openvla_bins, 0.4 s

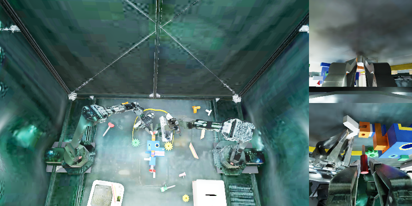R 3 183 1181, -62 40 68, 11 90 -42, 11. L -25 189 1260, 49 83 27, 77 -56 30, 10. Camera 1231, 2 -44 -90

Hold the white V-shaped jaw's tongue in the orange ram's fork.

128 131 135 130 145 121 0 128 128 128 128 128 128 0
